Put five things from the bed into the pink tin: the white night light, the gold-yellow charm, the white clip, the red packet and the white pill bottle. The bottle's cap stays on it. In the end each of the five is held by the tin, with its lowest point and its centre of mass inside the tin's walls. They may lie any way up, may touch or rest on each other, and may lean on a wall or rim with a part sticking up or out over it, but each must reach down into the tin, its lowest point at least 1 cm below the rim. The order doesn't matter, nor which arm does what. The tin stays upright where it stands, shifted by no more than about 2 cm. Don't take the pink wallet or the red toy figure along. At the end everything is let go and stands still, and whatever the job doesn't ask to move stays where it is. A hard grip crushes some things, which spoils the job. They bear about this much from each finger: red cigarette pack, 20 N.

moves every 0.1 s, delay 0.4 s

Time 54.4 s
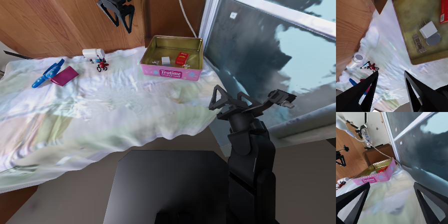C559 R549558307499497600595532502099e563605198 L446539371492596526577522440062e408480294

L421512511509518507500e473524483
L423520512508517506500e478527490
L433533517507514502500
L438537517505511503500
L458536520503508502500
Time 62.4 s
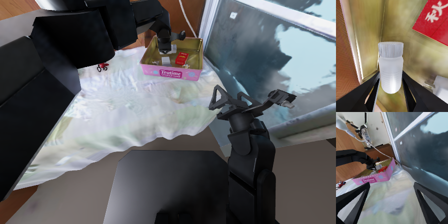C559 R549558307499497600595532502099e563605198 L493575404501582557509557418051e451514316

L506499499
L503500500
L502500500
hold
hold
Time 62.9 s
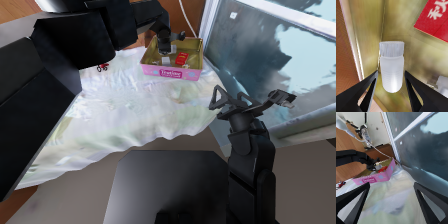C559 R549558307499497600595532502099e563605198 L493574405501582558507558419061e451514316

hold
hold
hold
L500492494
L501484489
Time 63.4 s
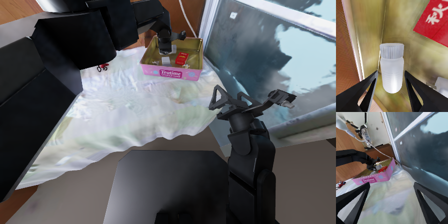C559 R549558307499497600595532502099e563605198 L494574405501582558508557419061e450514316

L504466482
L498452480
L499438481503501499500
L502434481504501498500
L503447477503502499500
L500459474502502499500
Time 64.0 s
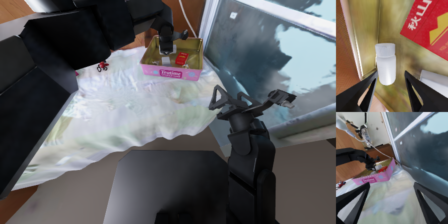C559 R549558307499497600595532502099e563605198 L495568397499584554508554416061e444512316

L498474477e477496494
L497483480
L499491486
L498494491
L496496496
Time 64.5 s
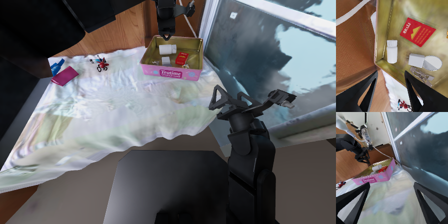C559 R549558307499497600595532502099e563605198 L496546386500583556508556418061e434505313

L494497499e495491497
L493497500e495492497
L491496501
L493492501
L493492501
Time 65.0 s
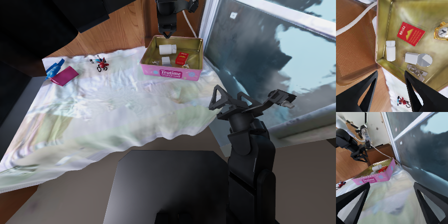C559 R549558307499497600595532502099e563605198 L498545382503583556508556417061e431505312

L495495501
L498498500
hold
hold
hold
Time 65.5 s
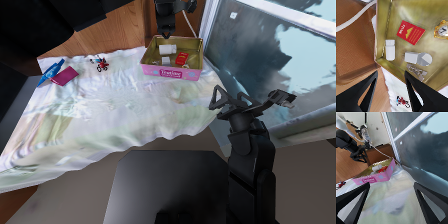C559 R549558307499497600595532502099e563605198 L495544382501582557508557418061e430504312

hold
hold
hold
hold
hold
